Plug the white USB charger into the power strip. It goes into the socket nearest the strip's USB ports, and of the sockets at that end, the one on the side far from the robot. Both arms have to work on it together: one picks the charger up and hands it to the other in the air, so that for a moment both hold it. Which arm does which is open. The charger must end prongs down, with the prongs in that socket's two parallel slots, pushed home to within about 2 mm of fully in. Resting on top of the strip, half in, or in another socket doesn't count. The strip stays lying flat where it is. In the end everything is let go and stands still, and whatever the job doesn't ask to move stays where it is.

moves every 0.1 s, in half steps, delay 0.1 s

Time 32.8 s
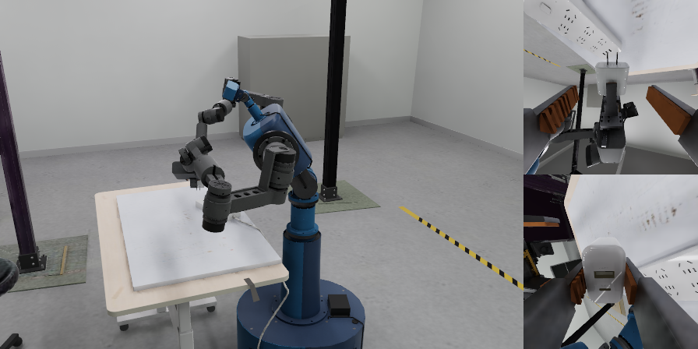C520 R435670701501573432506568573028 L435659687500557582400501499069 E500567

R518514536540534476490 L498462466
R520516538548542474490 L500470478
R518520536550544478490 L500486488
R518520534550546480490 L500496496
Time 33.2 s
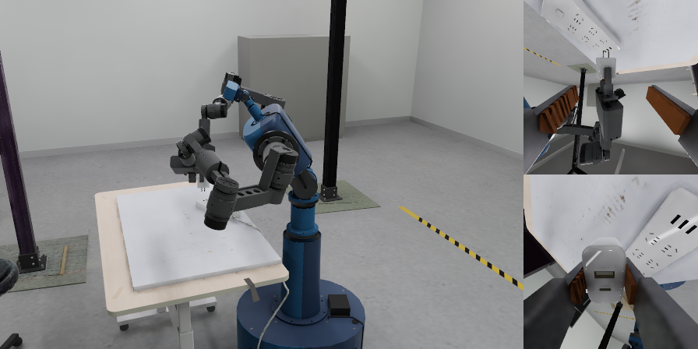C520 R439674709500592460542536583028 L434653682500557582400501499069 E500567

R518526532550546486490
R518532530550548490490
R514542520538538494490
R512550512528526498490
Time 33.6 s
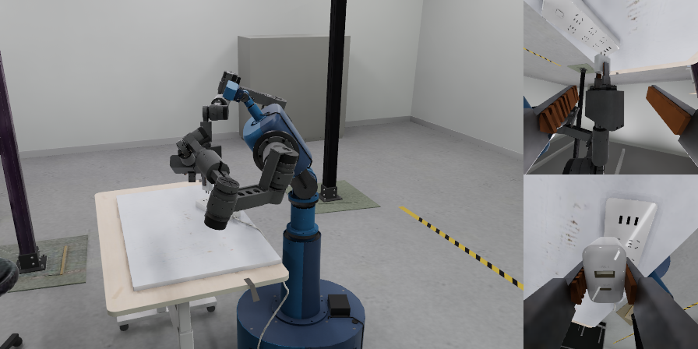C520 R442680716500600493571505570028 L434653682500557582400501499069 E500567

R506542506514514500490
R504530500
R500516500
R500504500
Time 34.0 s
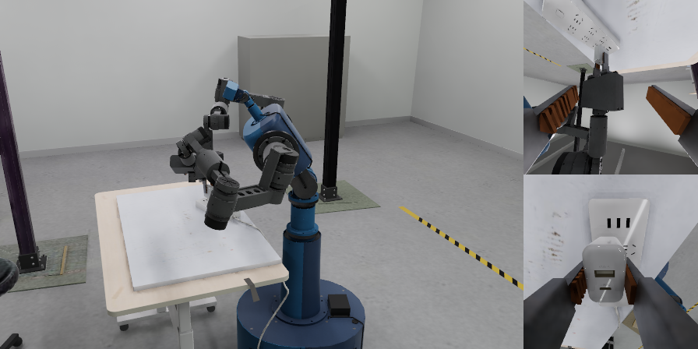C520 R443687716500600499575501566028 L434653682500557582400501499069 E500567

hold
hold
R502506502500498498490
R504514502
R502514502
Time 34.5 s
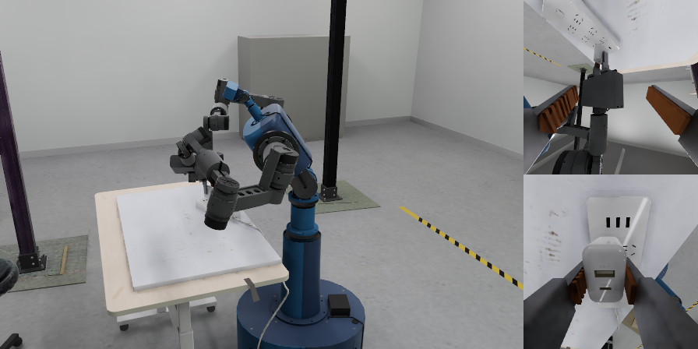C520 R443688717500600499575500567028 L434653682500557582400501499069 E500567

R500510500500498500490
R500504500
hold
hold
